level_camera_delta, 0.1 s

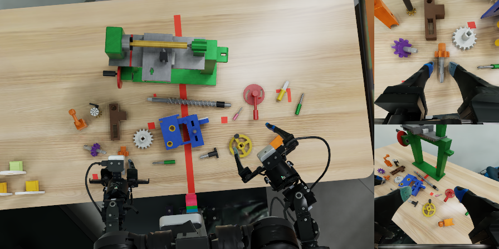R 164 1270 73, -53 37 76, 80 -8 60, 95. L -190 1456 10, 1 75 66, 100 0 0, 34. Camera 1470, 0 100 8, 100 0 0

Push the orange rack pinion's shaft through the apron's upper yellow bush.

R500500500500500500500 L502501501500501500466
